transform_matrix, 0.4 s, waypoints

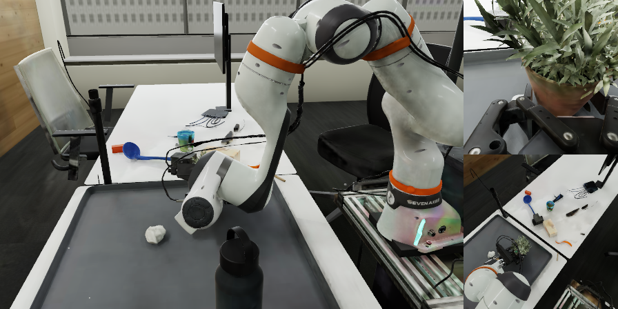R 491 -220 28, -15 -90 -40, -99 17 0, 77. Camera 550 759 593, -11 -91 -40, -99 12 0
matrix: -0.070 -0.986 -0.152 0.491 -0.393 0.167 -0.904 -0.220 0.917 -0.003 -0.399 0.028; gripper: 0.077

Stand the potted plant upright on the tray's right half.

matrix: -0.064 -0.986 -0.154 0.490 -0.399 0.167 -0.902 -0.220 0.915 0.004 -0.404 0.029; gripper: 0.088
